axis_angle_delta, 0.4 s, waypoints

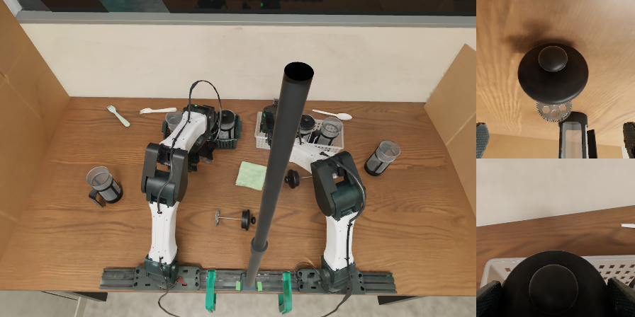R 546 -105 154, 88 -14 -45, -16 -99 0, 71. L 372 249 111, -5 51 -86, -98 -20 -6, 91. Camera -153 43 979, 53 0 -85, 2 -100 1

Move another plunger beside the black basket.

right position: -0.1 0.0 -0.8; rotation: -0.45 0.89 0.00 1.1; gripper: 3.0
left position: 0.3 1.0 -0.5; rotation: 0.93 -0.34 0.09 7.6; gripper: 9.2
